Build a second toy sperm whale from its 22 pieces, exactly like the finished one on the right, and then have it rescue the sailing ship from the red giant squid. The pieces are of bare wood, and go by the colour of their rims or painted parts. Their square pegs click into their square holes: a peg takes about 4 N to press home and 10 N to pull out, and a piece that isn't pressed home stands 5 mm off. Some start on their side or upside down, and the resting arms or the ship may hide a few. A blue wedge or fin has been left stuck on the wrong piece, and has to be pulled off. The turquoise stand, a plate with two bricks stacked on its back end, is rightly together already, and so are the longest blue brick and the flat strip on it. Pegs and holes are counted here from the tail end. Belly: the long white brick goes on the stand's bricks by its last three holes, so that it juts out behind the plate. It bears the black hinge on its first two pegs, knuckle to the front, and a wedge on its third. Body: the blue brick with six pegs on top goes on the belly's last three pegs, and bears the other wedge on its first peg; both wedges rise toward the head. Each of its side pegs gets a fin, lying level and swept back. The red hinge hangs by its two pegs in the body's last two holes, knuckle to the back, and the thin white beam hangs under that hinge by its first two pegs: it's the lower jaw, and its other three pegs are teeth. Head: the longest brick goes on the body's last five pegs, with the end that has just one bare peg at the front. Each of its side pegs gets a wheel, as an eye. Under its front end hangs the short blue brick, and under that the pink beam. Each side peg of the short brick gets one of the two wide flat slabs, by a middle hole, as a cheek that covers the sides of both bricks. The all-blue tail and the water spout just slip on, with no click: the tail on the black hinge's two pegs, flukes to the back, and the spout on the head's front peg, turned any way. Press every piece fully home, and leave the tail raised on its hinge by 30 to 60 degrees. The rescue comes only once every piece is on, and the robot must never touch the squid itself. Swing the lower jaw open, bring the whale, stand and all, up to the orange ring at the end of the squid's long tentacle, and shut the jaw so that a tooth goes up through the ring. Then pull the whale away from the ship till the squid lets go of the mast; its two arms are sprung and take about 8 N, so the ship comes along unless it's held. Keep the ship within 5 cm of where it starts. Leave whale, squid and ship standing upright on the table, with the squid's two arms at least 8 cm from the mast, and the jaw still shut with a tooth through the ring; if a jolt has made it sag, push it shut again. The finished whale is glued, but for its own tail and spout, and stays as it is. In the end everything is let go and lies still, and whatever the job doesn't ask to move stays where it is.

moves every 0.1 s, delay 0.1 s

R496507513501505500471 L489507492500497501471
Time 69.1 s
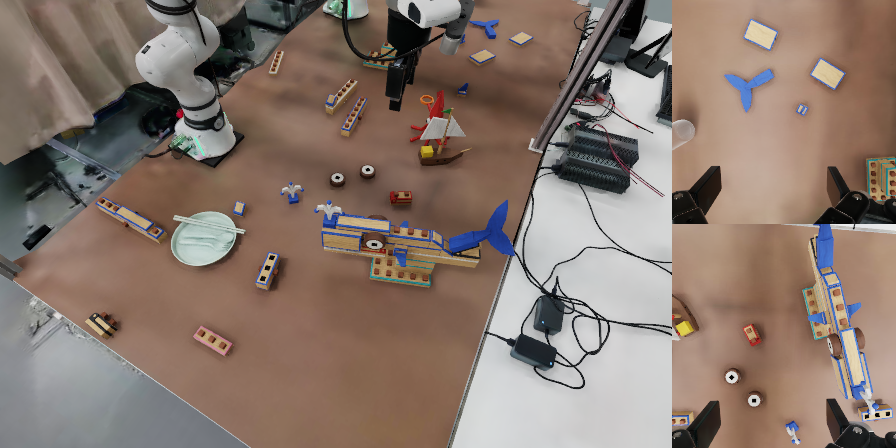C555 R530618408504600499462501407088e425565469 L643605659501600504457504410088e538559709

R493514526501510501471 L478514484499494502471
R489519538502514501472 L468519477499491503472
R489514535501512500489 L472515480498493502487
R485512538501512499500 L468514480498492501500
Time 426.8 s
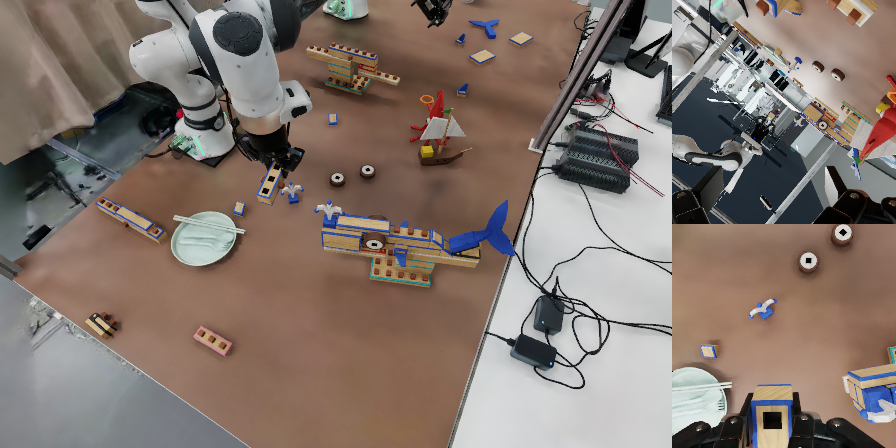C555 R466654398501597522594507467032e398556477 L566653570450509414568566468085e535565687

R523498522507506501490 L504486497493496512500
R524498522507507501490 L503491498495497509500
R525498524508507501490 L503495499497498506500
R528498529509508501490 L502496499498498505500
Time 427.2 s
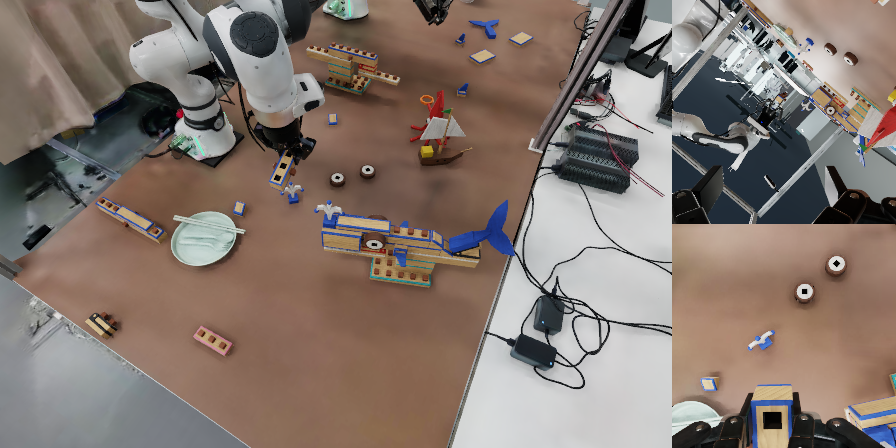C555 R471654407502595530593509464032e399556478 L567651570451503413565568466085e536565687

R524499521506507502490 L502496499498498505500
R525500522507507502490 L502497499498498505500
R526501525508507502490 L501498500499499504500
R527501528509507502490
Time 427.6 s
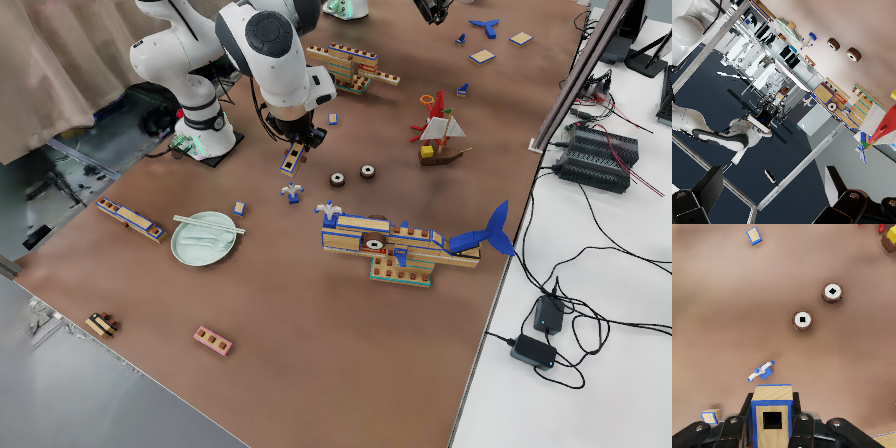C555 R478653418504592539591513461032e400556478 L567650570452500412563570466085e536565687

R523503520507506502490
R522504517506506502490
R520505514506506502490
R518506513506506502490
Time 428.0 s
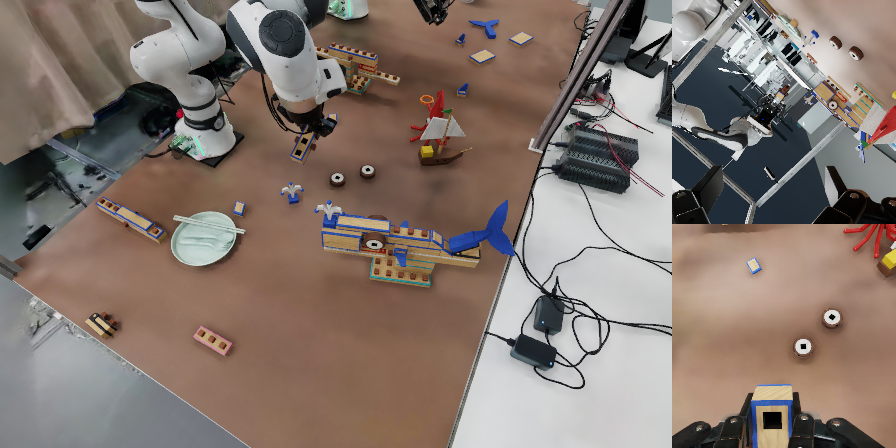C555 R483652426505589545590515459032e400556479 L567650570453500412562571466085e537566687

R517507510505505503490
R515508508504505503490
R513507505503504503490
R512507504503504502490
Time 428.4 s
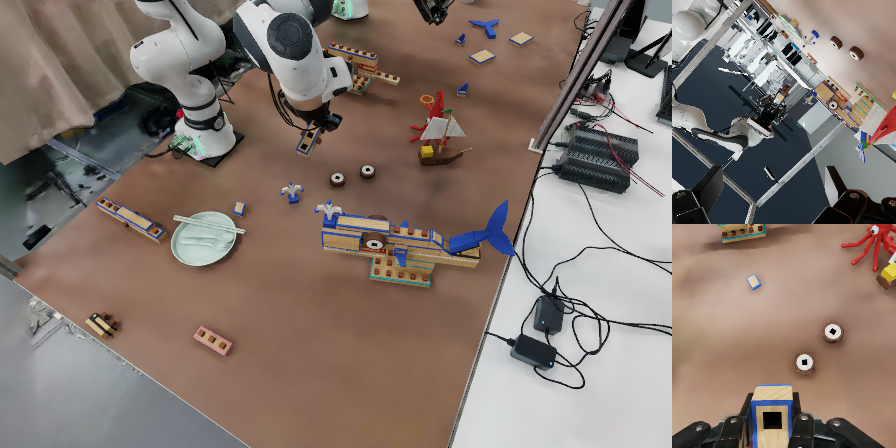C555 R485652430506587548589517458032e401556479 L567650570453500412562571466085e537566687

R512507503503504502490
R511507503503504502490
R511507503503504503490
R510507500502504503490
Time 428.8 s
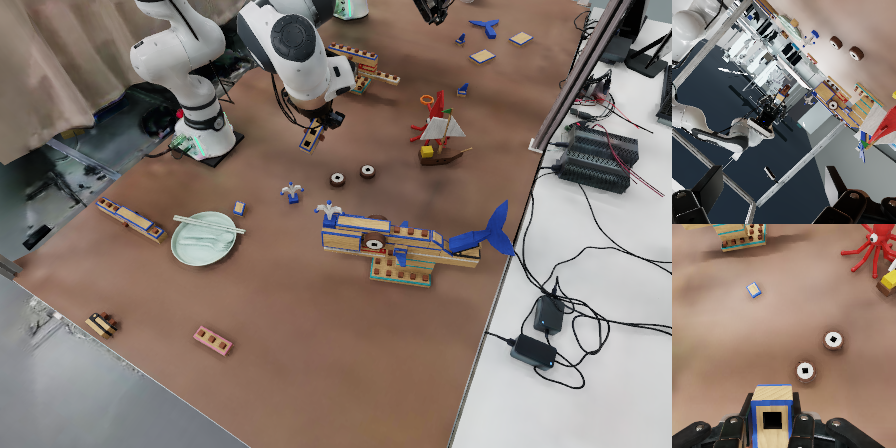C555 R487652433506586550589518457032e401556479 L567650570453500412562571466085e537566687

R509507498501504503490
R508507496501504502490
R507507495501503502490
R507507494501503502490
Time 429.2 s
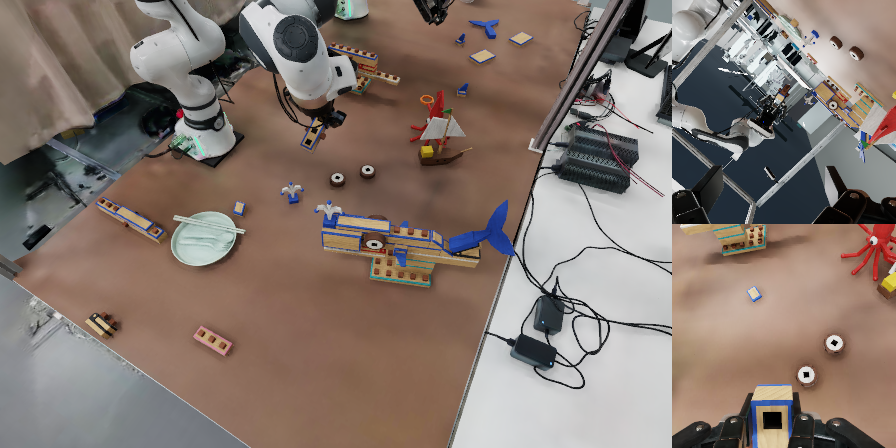C555 R487652434507586551588519457032e402556478 L567650570453500412562571466085e537566687

R506507494501503502490
R506506494500503502490
R507504493
R506501494
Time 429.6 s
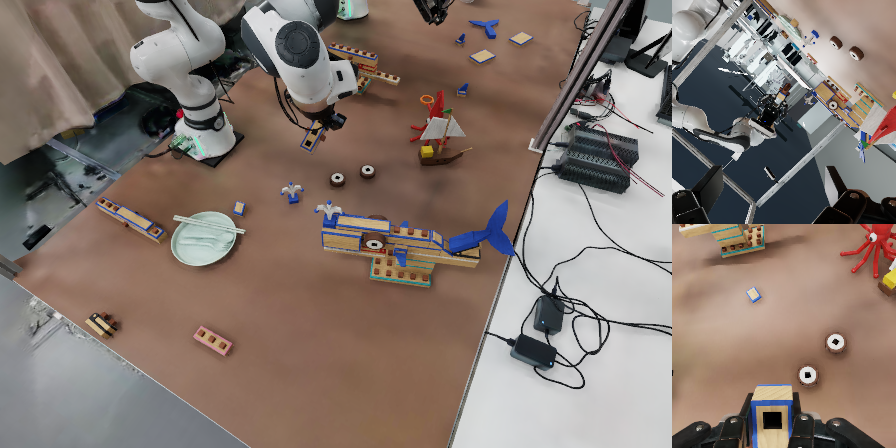C555 R488654433506585552587521455032e402556477 L567650570453500412562571466085e537566687

R504499495
R502498496
R500498498
R498499499
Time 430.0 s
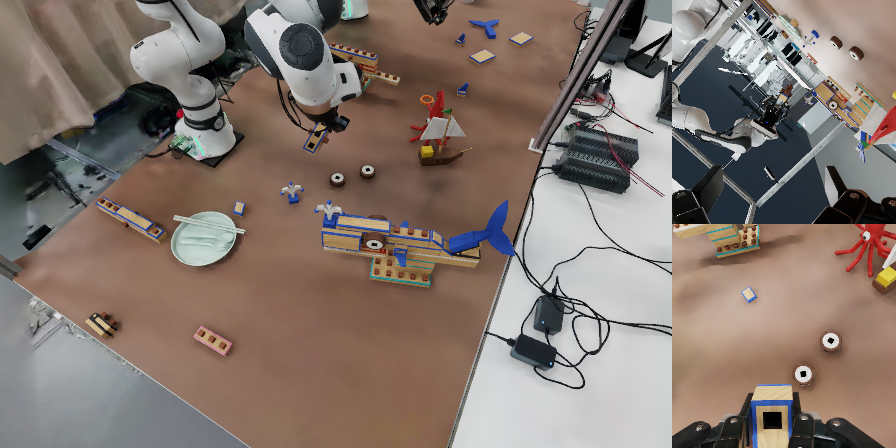C555 R489653432507586551587521454032e403556476 L567650570453500412562571466085e537566687

R498500500
R498500501
R498500501
R498500501
R497500501
R497500501
R497500501
R497500501
R497500501
R497500501
R497500501
R497500501
R497500501
R506500514503501500490
R514500526507503500490
R522499538510504500490
R522498534509504499490
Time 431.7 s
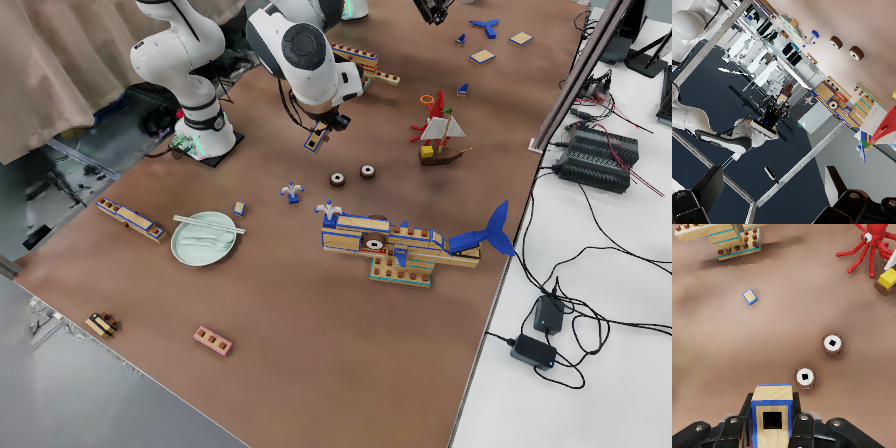C555 R491654437506584554586523454032e404556477 L567650570452500412562571466085e537566686

R525499536510505499490
R528498538511506498490
R531499542513507498490
R526499533510505499490
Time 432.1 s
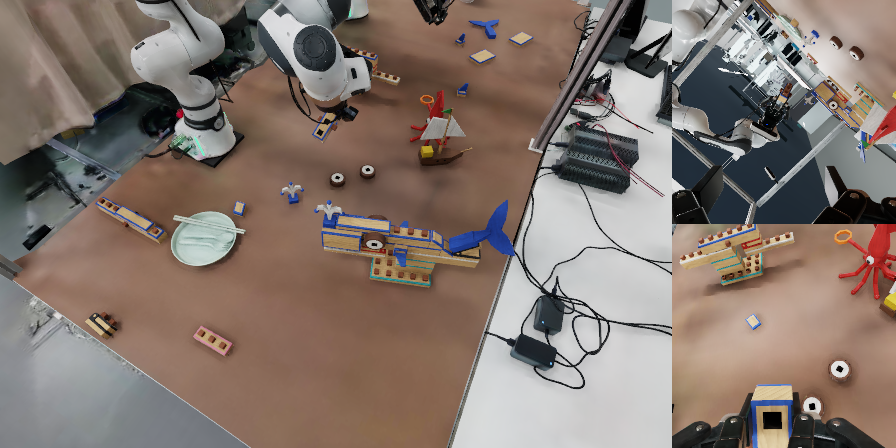C555 R497653449509579561584527453032e404557477 L567650570452500412562571466085e537566686

R527500533511505499490
R530500535512506499490
R534501539513507499490
R528502531511506499490
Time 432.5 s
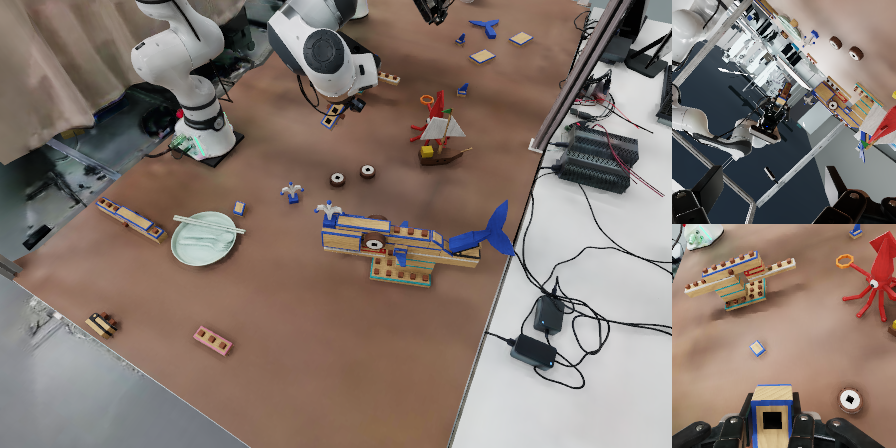C555 R502652458511574567582532452032e405557478 L567650570453500412562571466085e536566686

R529502532511506499490
R532502533511507498490
R535501538512508498490
R530502530509506499490
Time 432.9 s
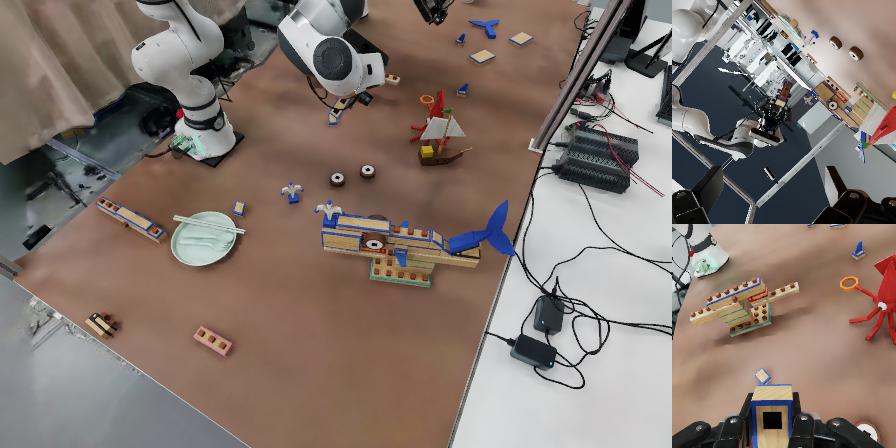C555 R508652468514567573580536452032e407557477 L567650570453500412562571466085e536566686

R530502531510506499490
R532501533511507499490
R536501537513508499490
R530502529510507499490
